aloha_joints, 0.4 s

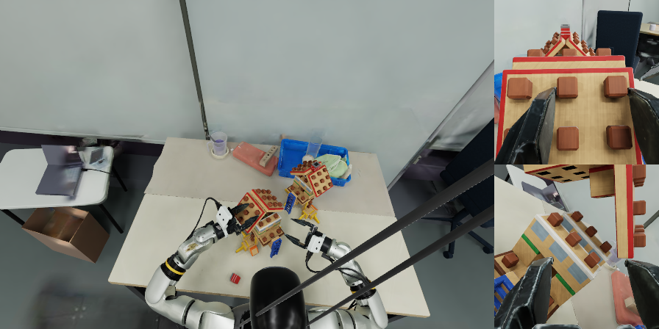R joints -12 -60 -6 -29 34 4 43, 282 -84 257, 51 86 -9, 70 -34 63, 50. L joints -37 69 -6 -27 -88 27 -13, 306 53 315, 57 -82 6, -82 -57 1, 45. Camera -103 78 1016, 66 -1 -75, 2 -100 3
[-0.647, 1.211, -0.111, -0.480, -1.544, 0.477, -0.225, 0.55, -0.215, -1.048, -0.111, -0.498, 0.588, 0.071, 0.747, 0.61]

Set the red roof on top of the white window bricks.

[-0.824, 1.132, -0.255, -0.387, -1.469, 0.538, -0.266, 0.00, -0.215, -1.048, -0.111, -0.498, 0.588, 0.071, 0.747, 0.61]
